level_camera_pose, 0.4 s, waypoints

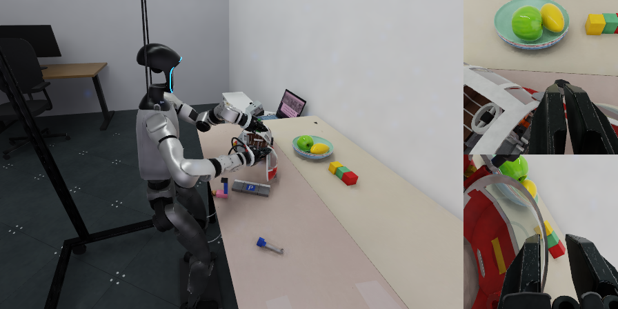R 138 455 755, 81 9 57, 40 -80 -44, 19. L 138 413 860, 85 47 22, 27 -4 -96, 4. Camera 587, 0 53 85, 100 0 0
R535614439581509557540420456019 L535603465585547522527496404004

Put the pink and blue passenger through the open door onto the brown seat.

R532613437581509558541420455020 L535604465585548521526495404004
